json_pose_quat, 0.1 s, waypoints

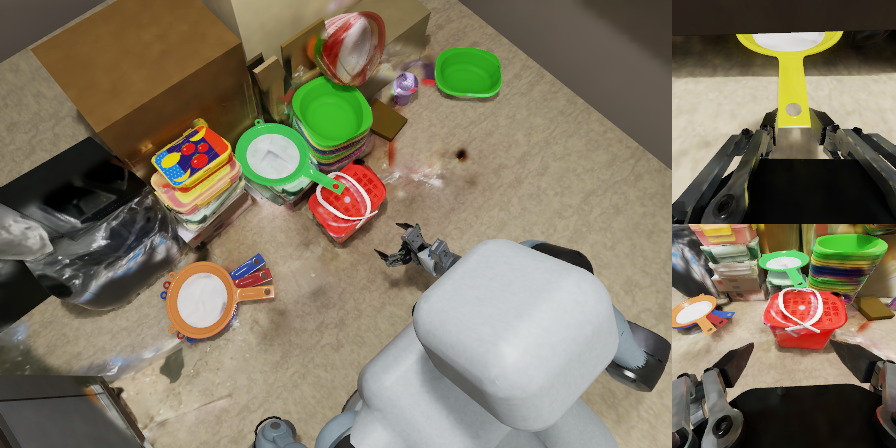R 306 -200 235, 82 13 -56, 15 -99 -1, 101. L 92 598 27, -2 75 -66, 100 2 0, 38. Camera 107 162 1449, 25 -22 -94, -66 -75 0
{"right": {"position": [0.306, -0.200, 0.235], "rotation": [0.039, -0.879, -0.064, -0.470], "gripper": 0.101}, "left": {"position": [0.092, 0.598, 0.027], "rotation": [0.294, -0.639, -0.650, -0.287], "gripper": 0.038}}

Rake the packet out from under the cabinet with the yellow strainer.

{"left": {"position": [0.103, 0.641, 0.017], "rotation": [0.281, -0.646, -0.657, -0.269], "gripper": 0.000}}
